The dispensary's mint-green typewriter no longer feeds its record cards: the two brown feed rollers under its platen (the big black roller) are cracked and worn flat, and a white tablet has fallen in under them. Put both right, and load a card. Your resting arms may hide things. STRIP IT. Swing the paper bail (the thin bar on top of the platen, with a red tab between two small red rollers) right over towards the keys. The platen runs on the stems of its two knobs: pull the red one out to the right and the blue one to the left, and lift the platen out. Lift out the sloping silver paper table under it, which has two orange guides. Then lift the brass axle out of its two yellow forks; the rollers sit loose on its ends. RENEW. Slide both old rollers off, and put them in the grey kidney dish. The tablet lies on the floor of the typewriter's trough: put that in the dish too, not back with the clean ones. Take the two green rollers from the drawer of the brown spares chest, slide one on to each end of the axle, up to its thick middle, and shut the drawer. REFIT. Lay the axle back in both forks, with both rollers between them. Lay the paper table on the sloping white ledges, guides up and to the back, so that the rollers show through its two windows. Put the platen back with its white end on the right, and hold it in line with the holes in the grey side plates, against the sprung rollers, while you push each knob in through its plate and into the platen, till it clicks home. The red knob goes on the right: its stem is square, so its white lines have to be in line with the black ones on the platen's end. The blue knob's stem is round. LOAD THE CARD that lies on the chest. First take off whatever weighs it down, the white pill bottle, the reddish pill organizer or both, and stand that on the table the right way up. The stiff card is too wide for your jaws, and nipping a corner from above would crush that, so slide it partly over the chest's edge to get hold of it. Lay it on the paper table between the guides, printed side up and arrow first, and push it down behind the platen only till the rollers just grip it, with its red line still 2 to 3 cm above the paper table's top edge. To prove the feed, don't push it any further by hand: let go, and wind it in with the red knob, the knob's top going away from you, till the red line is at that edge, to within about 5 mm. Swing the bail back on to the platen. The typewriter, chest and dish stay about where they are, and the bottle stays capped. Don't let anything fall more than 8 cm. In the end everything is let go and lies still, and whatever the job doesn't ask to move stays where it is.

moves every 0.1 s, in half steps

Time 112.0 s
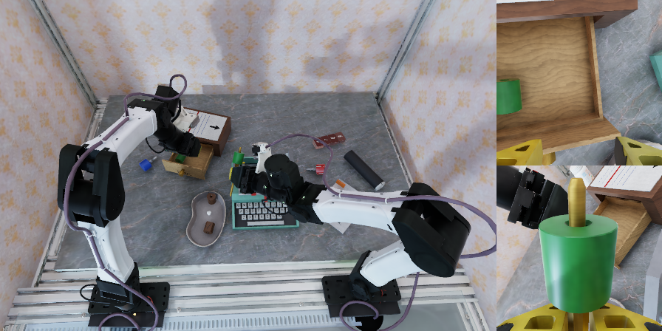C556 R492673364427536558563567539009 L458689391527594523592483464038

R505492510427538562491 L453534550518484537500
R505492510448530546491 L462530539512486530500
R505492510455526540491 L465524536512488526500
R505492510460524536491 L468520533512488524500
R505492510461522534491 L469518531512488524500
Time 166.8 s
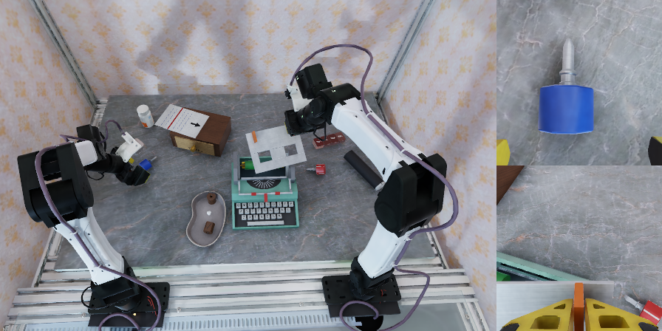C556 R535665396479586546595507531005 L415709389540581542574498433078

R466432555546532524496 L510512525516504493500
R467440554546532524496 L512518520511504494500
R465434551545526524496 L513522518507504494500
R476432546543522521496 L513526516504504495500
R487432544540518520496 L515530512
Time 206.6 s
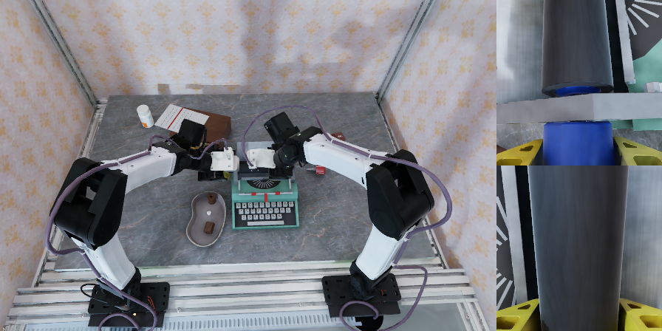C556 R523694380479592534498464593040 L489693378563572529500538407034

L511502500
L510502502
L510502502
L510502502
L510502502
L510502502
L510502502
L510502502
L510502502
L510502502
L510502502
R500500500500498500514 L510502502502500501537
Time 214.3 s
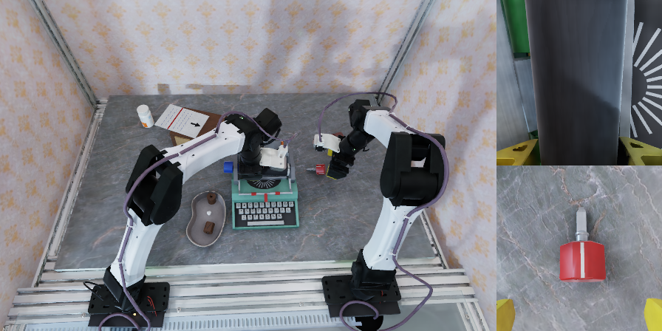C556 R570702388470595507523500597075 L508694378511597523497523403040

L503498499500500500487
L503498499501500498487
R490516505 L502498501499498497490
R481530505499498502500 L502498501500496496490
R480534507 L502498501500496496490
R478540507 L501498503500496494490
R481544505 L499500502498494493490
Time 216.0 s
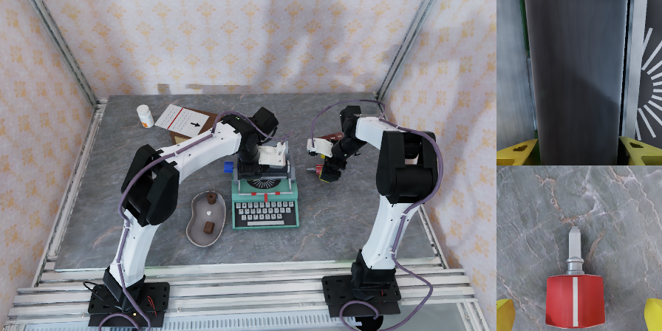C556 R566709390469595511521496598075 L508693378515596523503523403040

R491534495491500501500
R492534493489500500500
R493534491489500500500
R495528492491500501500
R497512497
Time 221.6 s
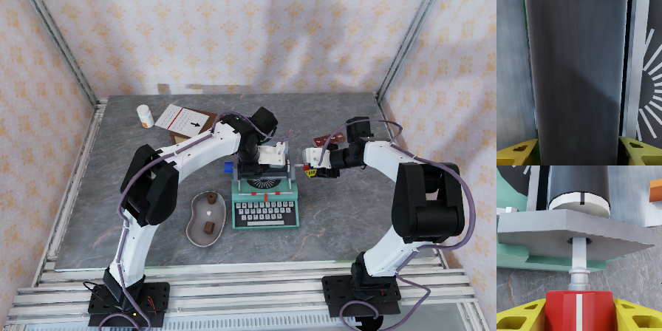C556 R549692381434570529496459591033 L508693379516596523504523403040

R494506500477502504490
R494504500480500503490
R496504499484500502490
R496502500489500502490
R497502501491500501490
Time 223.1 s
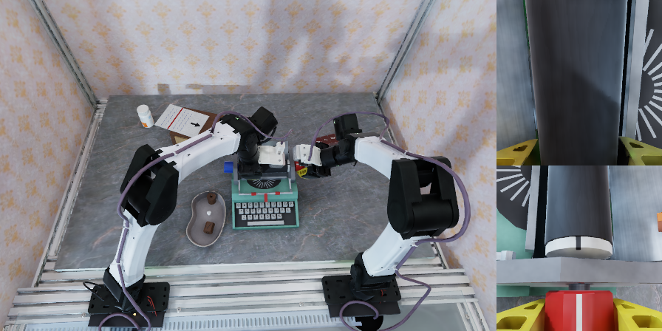C556 R542693380434572523498468595033 L508693379516596523504523403040

R482500502
R489500502
R490500503
R490500503
R489500502
R490500503
R490500503
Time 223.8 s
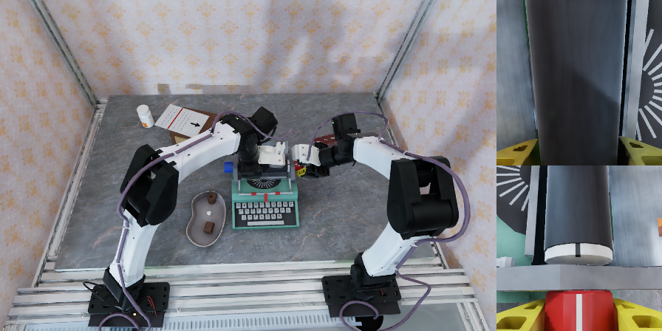C556 R542693380434572523498468595033 L508693379516596523504523403040

R490500503
R491500501
R491500501
R491500501
R491500501
R490500503
R491500501
R491500501
R490500503501498503537 L499500502499500502514
R490500503501496503537 L499500502499500502513
R495502502502498501525 L501498503502500501510
R499504497 L500492506
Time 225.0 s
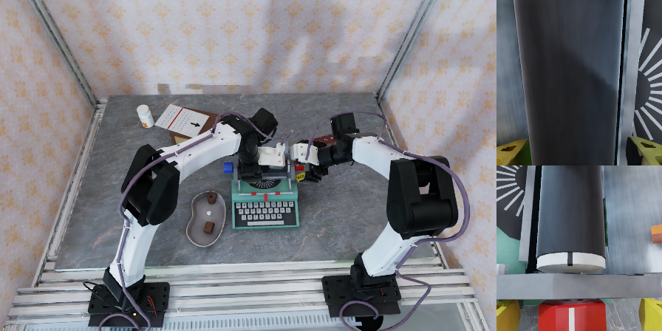C556 R540692381434571524498467594069 L508694378516596522503522402052

R500504496 L502494507
R500504496 L500494506
R500504496 L500494504
R500504496 L500470496
R500504496 L496446488502502501500
R500504496 L487420489501498496500
R500504496 L476396489501494492500
R500504496 L465390502500486477500
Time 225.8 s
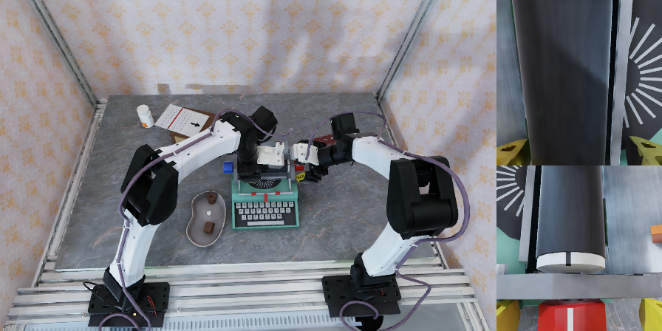C556 R540692381434571524498467594069 L507692377514597519504519402052

R500504496 L451386511498476465500
R500504496 L441396520498468456500
R500504496 L447416516495468453500
R500504496 L467436509494472448494
R500504496 L483440515498474444494
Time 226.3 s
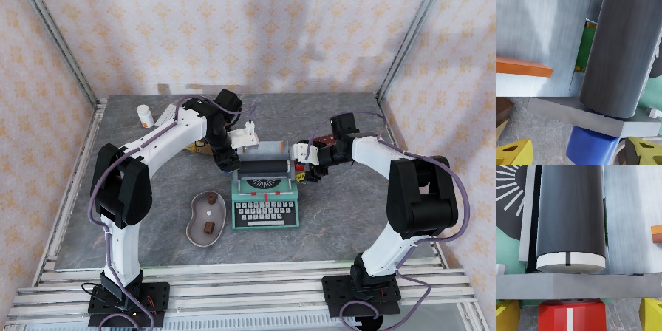C556 R540693381434571524498467594069 L490685380525595516530508405048

R500504496 L489436524501474441494
R500504496 L490428532504474439500
R500504496 L491424535507474438500
R500504496 L490426532508474439500
R500504496 L488428532508474439495
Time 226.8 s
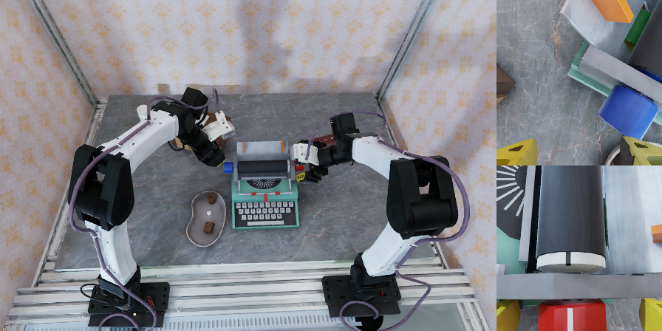C556 R540693381434571524498467594069 L480686385544588516553490416043

R500504496 L489428534510474440495
R500504496 L488426538512474440495
R500504496 L487428540514474441500
R500504496 L487426540514476441500
R500504496 L484426541515476444500
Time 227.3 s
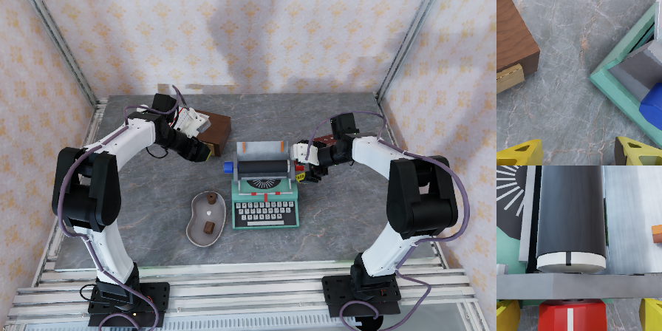C556 R540693381434571524498467594069 L470687389560576524567468433038

R500504496 L484424543515476444500
R500504496 L482424542517476444500
R514492492 L479424543517474444494
R527480491 L476424545518474447494
R537468486500500500500 L474422546518476447494
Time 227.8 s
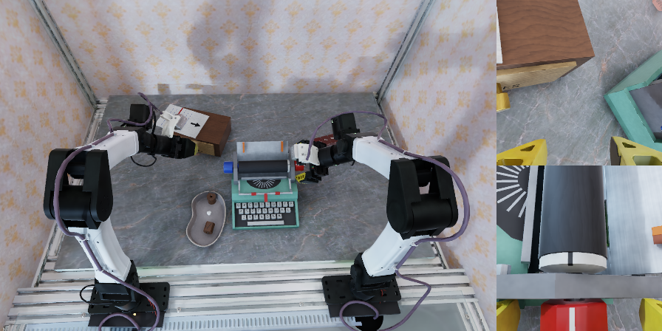C556 R540692381432570522497467594069 L460690395570562536571446454032

R546458486504502500500 L474422546520476448500
R553456486512504496500 L472428545519476450500
R557450485520504493500 L470436544517476451500
R548460486531504493500 L469440546516476453500
R539482483535506492500 L467448547516476453500
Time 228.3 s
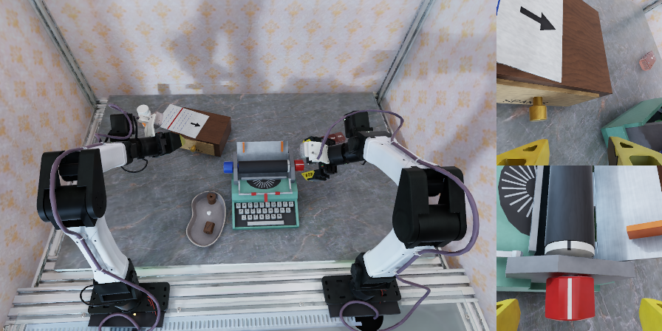C556 R545685378430566527497460592069 L450689401573545552563427474030

R532504482536506490500 L464458544513476454500
R531504497542508490500 L462460543513476456500
R532494510550510491505 L460456543515476456500
R533490515555510491505 L460454543516476457500
R532486517555512491500 L459458540516476459500
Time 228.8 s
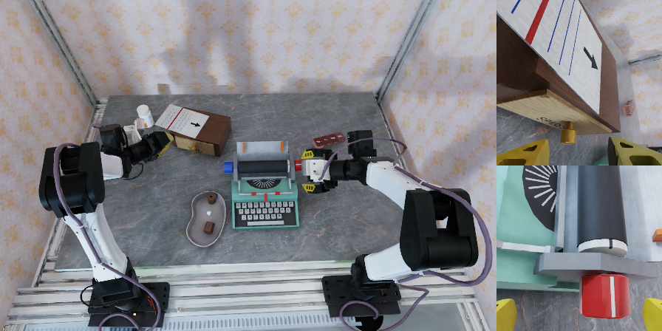C556 R545689373429560538497444583074 L440694407568531566546411494030

R533484521557512492500 L457460539516476459500
R533484521557512492500 L455460540517474462500
R533484521557512492500 L453462540516472463500
R532480523555514491500 L453464540517472468500
R533476526552514492500 L458462537517472472500
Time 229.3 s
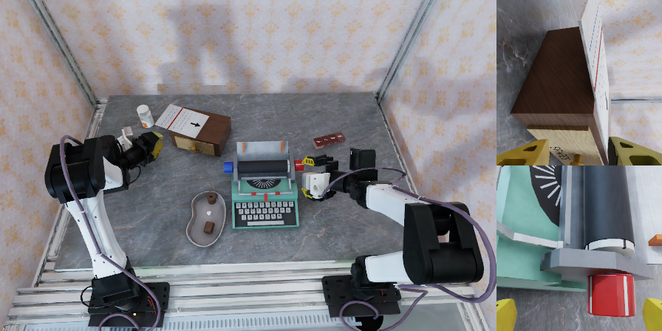C556 R545691372429549550498427568074 L430699412560520578521403508030

R533474526549514491500 L462460532519476477500
R533472526540514492500 L475452527522484487500
R532474523535516492500 L478450524523486492500
R533476521533516493500 L480450524522488493500
R534482517529516492500 L481454523521490495500
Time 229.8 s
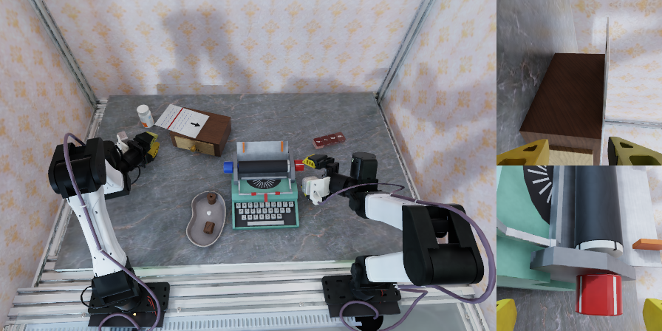C556 R545690372429541557498418557074 L426701414553515583508401513030

R534482517526516493500 L481458523520490497500
R534482517526516493500 L480456524520490497500
R532486517524516492500 L482452525522490498500
R533488515524516492500 L481452527522490498500
R532490517520516493500 L484446526525494501500
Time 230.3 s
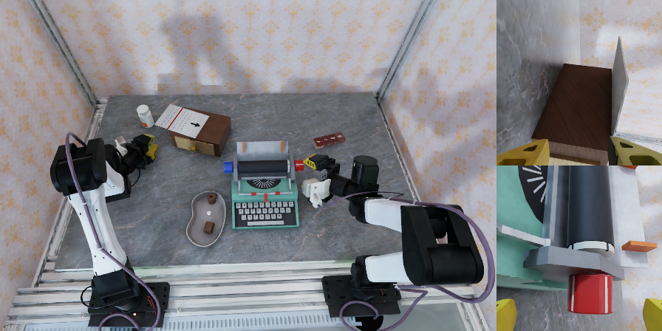C556 R545689372429536560498413550074 L423704415549515586500401517030

R532492517516516493500 L488442525526496506500
R532494517514516492500 L491438524529498509500
R533498515509516493500 L495436524529500509500
R528500511507516492500 L496436522528500511500
R522498510507512494500 L496438522528500511500
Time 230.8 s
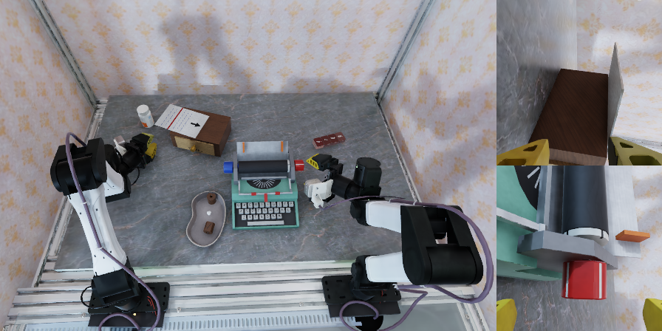C556 R548689373431534564499411546074 L422703416548512587499401515030

R514496508506510496500 L497446518524500509500
R510492508505506498500 L500458511519500507500
R505494504 L500470504513500505500
R501496503 L501480503509500504500
L502486501505500504500
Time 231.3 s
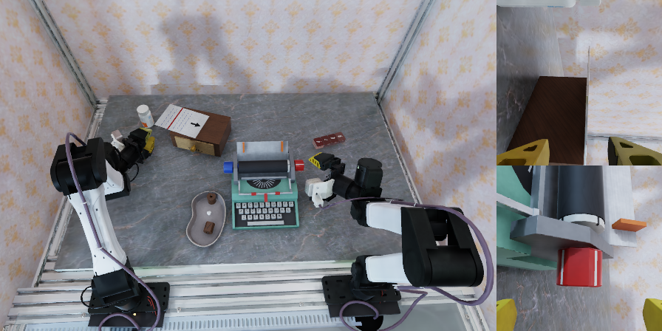C556 R550689374434534567499410544074 L421698418547506588501400506030

L502490501
L502494501
L502494501
L502494501
L502494501
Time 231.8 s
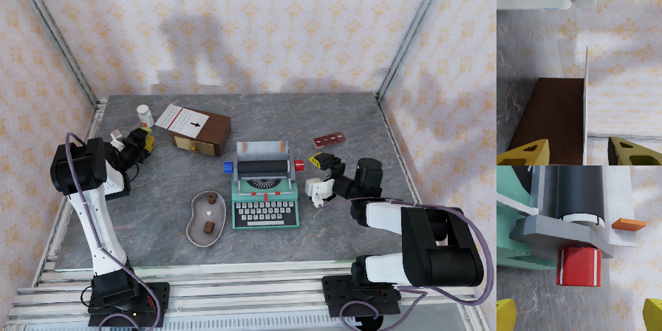C556 R550688374434534567499410544074 L421697418547506588503400505030

L500494500
hold
hold
L501508498
L501510498
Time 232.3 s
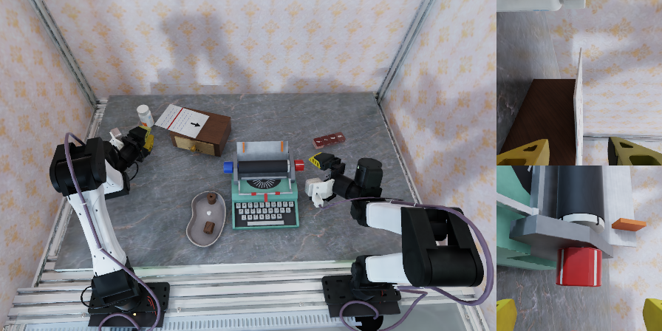C556 R550688374434534567499410544074 L421696418547505588503400504030

L501508498
L501506498
L501506498
L501504498
hold
L515504517501496498500
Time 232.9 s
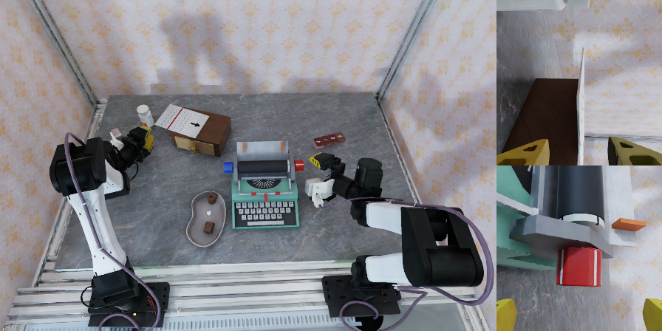C556 R550688374434534567499410544074 L421696418546506588503400505030

L526504532501490498500
L529504535501490498500
L525506540501492498500
L512512537497492497500
L503520536495494496500
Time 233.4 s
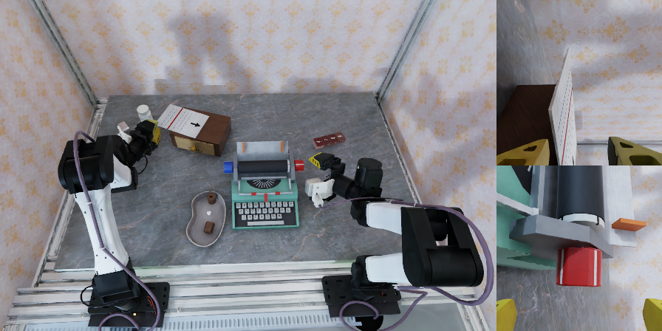C556 R550688374434534567499410544074 L427693424544503590504400501030

L501528524493494495500
L505536519491498495500
L511542517490498494500
L509542521490500494500
L511540521491500495500
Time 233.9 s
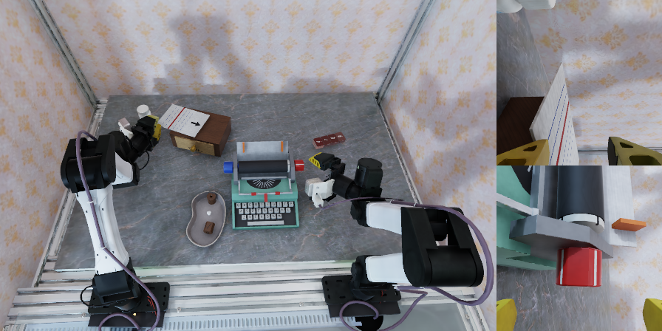C556 R550688374434534567499410544074 L427692427542503591504400501030

L511538521491500495500
L509540516491500495500
L506540511490500494500
L504540506491500495500
L502540505491500495500
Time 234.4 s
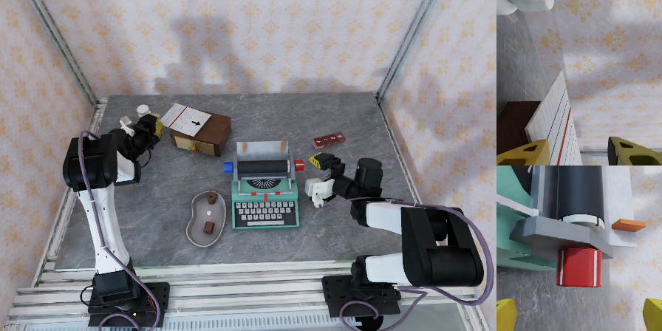C556 R550688374434534567499410544074 L428692429542503591504400501030

L503538503491500495500
L505538504491500495500
L504530501493500495500
L504516501
hold
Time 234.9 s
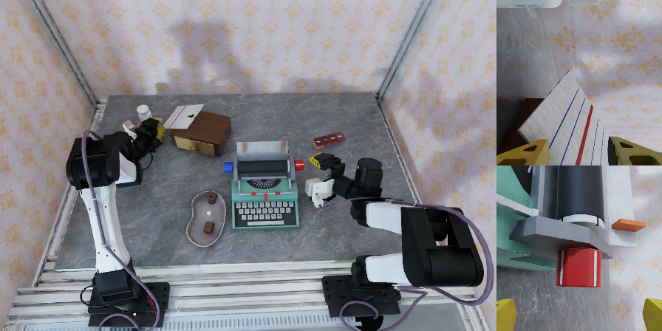C556 R550688374434534567499410544074 L428698429542506591502400505030

L499496502
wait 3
L500494500
L500490500
L500484500
L500480500
L500474500
L500468500
L500462500
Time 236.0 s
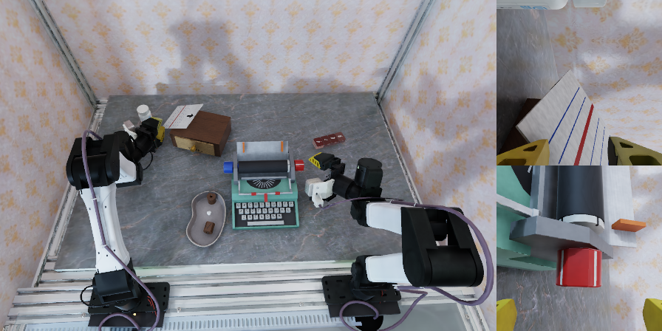C556 R550688374434534567499410544074 L428698430542507591501400507030

L500454500
L500446500
L500438500506500502500
L493438495507500503500
L486440492507498503500
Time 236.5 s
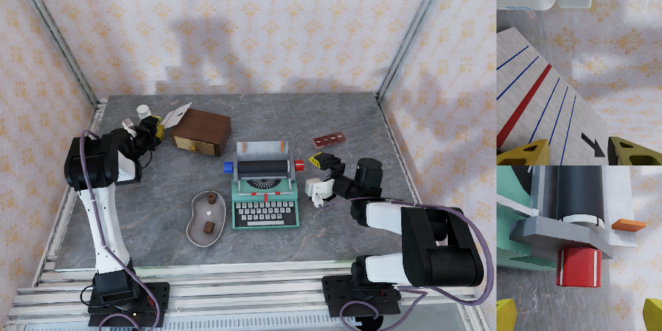C556 R550688374434534567499410544074 L428696430542507591501400507030

L482450485507500503500
L485458477506500502500
L481464471
L478464468506502502500
L480460469508504501500
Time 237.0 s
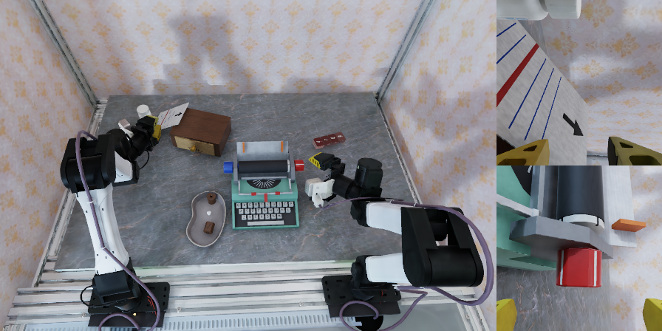C556 R550688374434534567499410544074 L425695428540508591501400508030

L483458466510506502500
L491464469510506502500
L496472473512506502500
L500476478514506503509
L501484481512506502509
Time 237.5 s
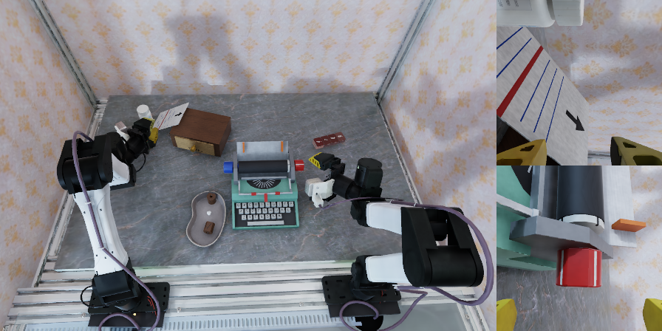C556 R550688374434534567499410544074 L423694426540506591501400506036

L498496482510506502505
L498502482506506502500
L498514482502504501506
L500518483502504501506
L500520483
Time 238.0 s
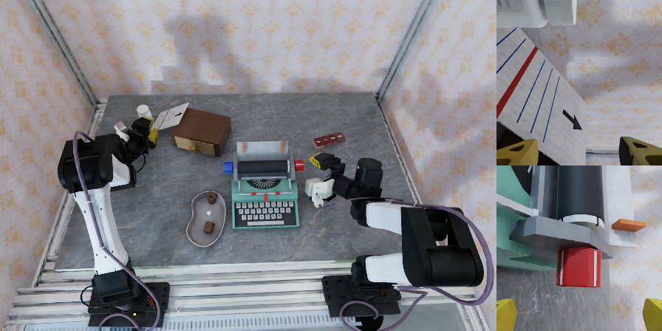C556 R550688374434534567499410544074 L423695426541504591501400504044

L499522485
L499514485
L499504487
L499498487
L499496487
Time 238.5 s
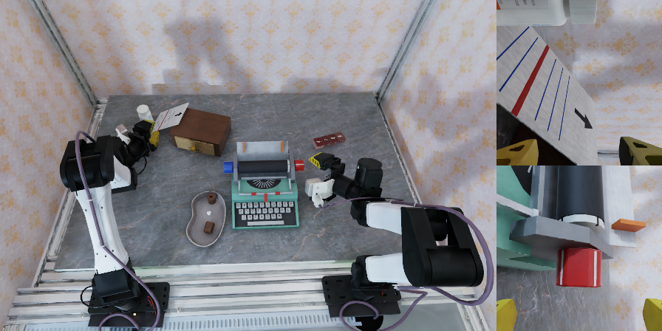C556 R550688374434534567499410544074 L423697425541504591501400504044

L499498487
L499498487
L501500487
L502502490
L503504493
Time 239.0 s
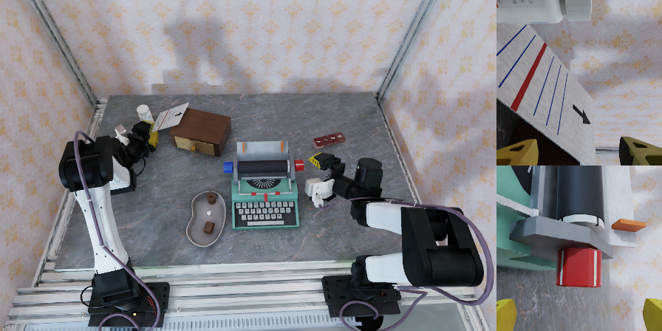C556 R550688374434534567499410544074 L423697424542503591502400503044

L501500496
hold
hold
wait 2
L504502500493496495500
L509504499486490491500
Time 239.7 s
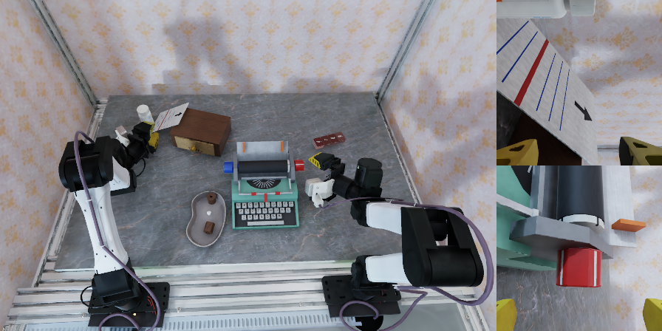C556 R550688374434534567499410544074 L423698423542504590501400504044

L507504498480484486495
L503496503476480484495
L503484508476478484494
L500474511478476485500
L497480507478474485500
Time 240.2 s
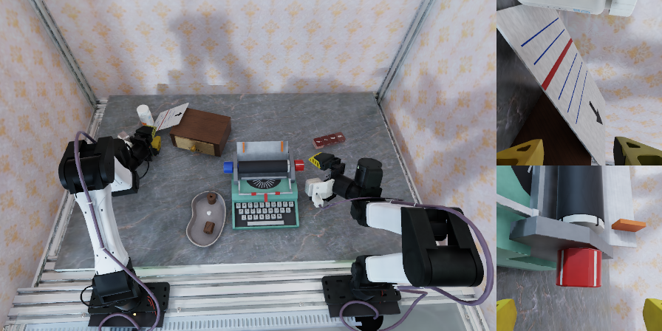C556 R550688374434534567499410544074 L424700422535513593492402517037

L496490505476474484500
L497496503472474483494
L497496503472474483494
L497492501474472484494
L497490501474472484500
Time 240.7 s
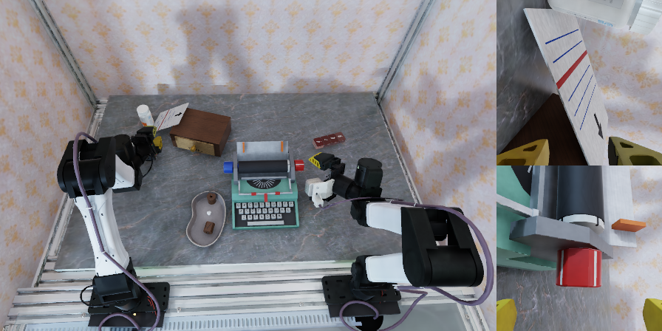C556 R550688374434534567499410544074 L425701422525524594480407530030

L498494499474472484500
L498496499472474483500
L499496504476476484500
L500496506481480488500
L501492513488486493500
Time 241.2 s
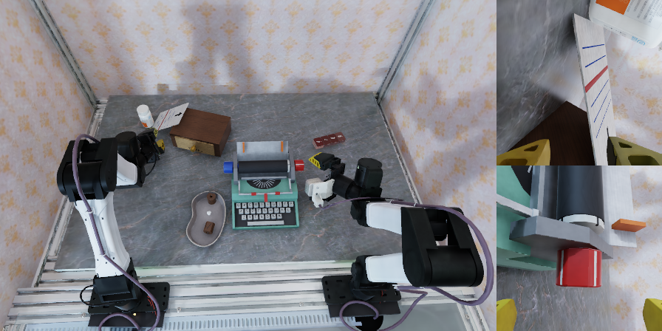C556 R550688374434534567499410544074 L425705420518537591468414541029

L502482522495490496500
L504474529501494498500
L505474532504494500500
L507482531
L508492529500496500500
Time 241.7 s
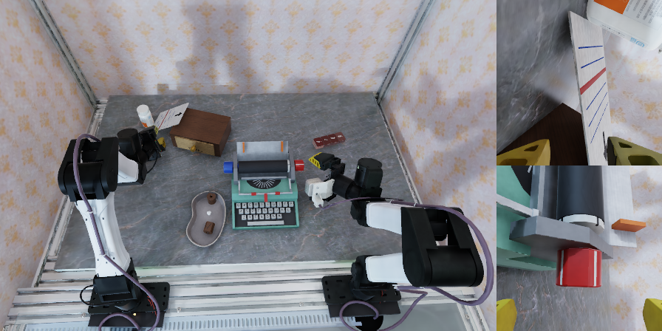C556 R550688374434534567499410544074 L426704423517536592467415540029

L505496526
L504500519
L503504514
L502504511
L502502511
L504502512
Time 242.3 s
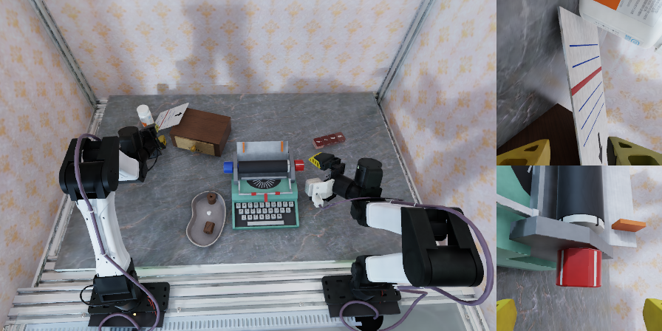C556 R550688374434534567499410544074 L426703424517536592466414539029

L502502511
L502504507
L499506502
L498504499
hold
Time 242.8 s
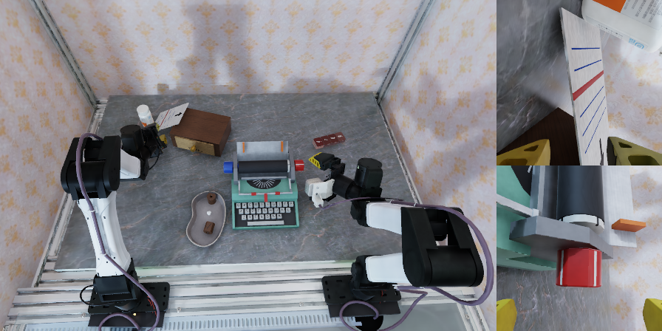C556 R550688374434534567499410544074 L426704425515537591466415540029

hold
L502496501
L502496501
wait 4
L502498507
L502498511
L502500516502502501500
L501506515
L501512513
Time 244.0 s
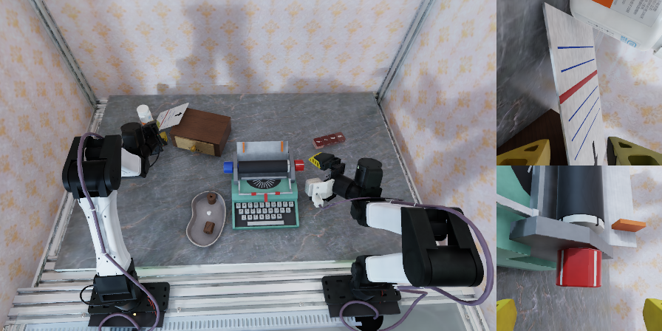C556 R550688374434534567499410544074 L426703428516536592466414539029

L503514514500502500500
L503512514
L503512514
L503508514
L504506517502502501500
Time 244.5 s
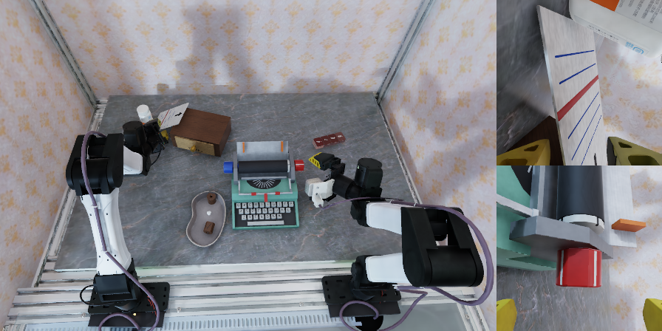C556 R550688374434534567499410544074 L427704431516535592466414538029

L505508515
L503512514
L503510510
L500506504
L500506500
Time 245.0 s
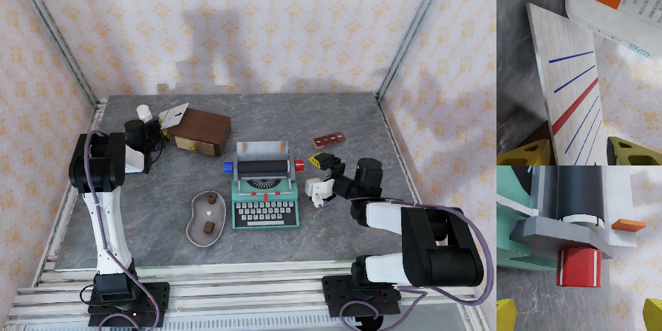C556 R550688374434534567499410544074 L427705433516535592466414538029

L500506500
L500506500
L500506500
L500504500
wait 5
L500500500500500500489
L500496500500500500489
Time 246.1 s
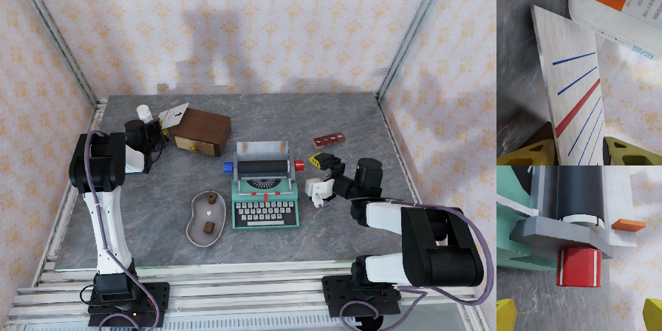C556 R550688374434534567499410544074 L427705433516535592466414538022

L503488499502500501488
L504484500502500501493
L504474500502500501493
L507468498
L504458500
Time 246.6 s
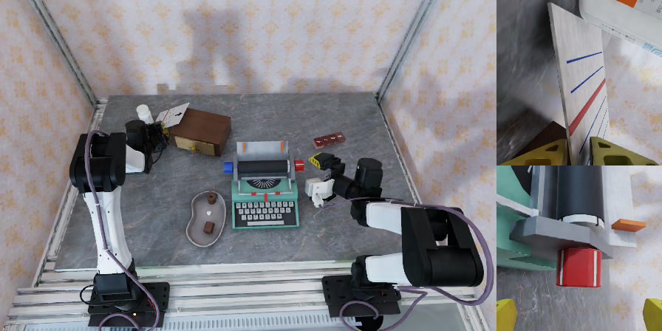C556 R550688374434534567499410544074 L428706433517536592466415540009

L506450500
L507442498
L509436499
L508432501506500500491
L506432500508500501491
